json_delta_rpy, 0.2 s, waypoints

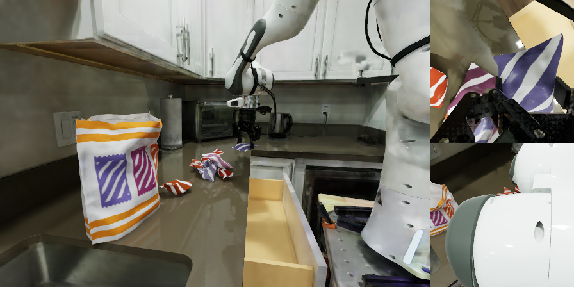R 438 -360 104, 2 -2 -100, -92 39 -2, 64. Camera 237 528 308, 35 -91 -21, -93 -36 1

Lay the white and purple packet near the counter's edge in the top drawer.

{"arm": {"position": {"x": -10.0, "y": 7.9, "z": 5.1}, "rotation": {"roll": 0.5, "pitch": 1.0, "yaw": -0.8}, "grip": 0.27}}
